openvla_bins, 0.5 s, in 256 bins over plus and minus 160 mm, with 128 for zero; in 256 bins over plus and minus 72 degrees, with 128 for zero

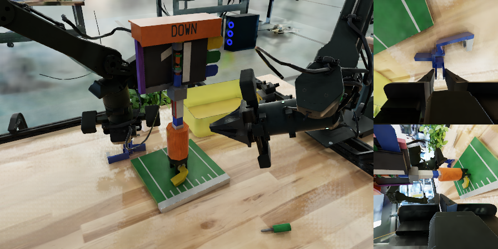R 54 6 509, -92 15 35, 32 81 49, 0. L -157 29 712, -3 60 80, -99 10 -12, 18. Camera 452, 0 -83 -55

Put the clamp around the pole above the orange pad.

128 128 128 128 128 128 0 125 113 116 128 126 126 0
